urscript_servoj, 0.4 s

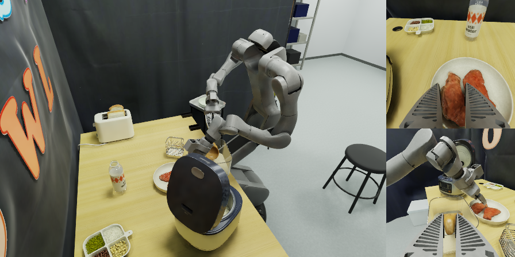R joints -133 -54 13 -146 24 -7 31, 234 2 182, 33 86 -38, 93 -36 -1, 27. L joints 83 7 8 -134 -49 70 55, 493 178 64, 67 7 -74, 11 -99 0, 58. Camera 722 1017 953, -28 -78 -56, -94 34 0
servoj([-2.3195, -0.9420, 0.2284, -2.5499, 0.4186, -0.1245, 0.5402]) # right
rq_move(199) # right
servoj([1.4540, 0.1142, 0.1415, -2.3364, -0.8509, 1.2280, 0.9524]) # left
rq_move(132) # left

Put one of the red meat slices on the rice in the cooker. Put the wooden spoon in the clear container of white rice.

servoj([-2.2745, -0.9496, 0.1545, -2.4761, 0.3777, -0.0632, 0.5432]) # right
rq_move(254) # right
servoj([1.4578, 0.0776, 0.1334, -2.3427, -0.7800, 1.2555, 0.9007]) # left
rq_move(129) # left
